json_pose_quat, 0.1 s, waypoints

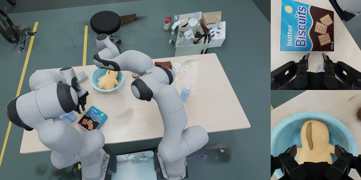R 633 158 124, 0 0 -100, -38 -92 0, 85. L 303 353 99, -45 -6 -89, -76 55 34, 28. Camera -154 -32 1176, 49 0 -87, -4 -100 -2
{"right": {"position": [0.633, 0.158, 0.124], "rotation": [0.002, 0.981, -0.194, 0.000], "gripper": 0.085}, "left": {"position": [0.303, 0.353, 0.099], "rotation": [0.216, 0.467, -0.853, -0.083], "gripper": 0.028}}

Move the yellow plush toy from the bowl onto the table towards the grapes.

{"right": {"position": [0.637, 0.161, 0.123], "rotation": [0.002, 0.981, -0.196, -0.003]}, "left": {"rotation": [0.215, 0.468, -0.853, -0.083]}}
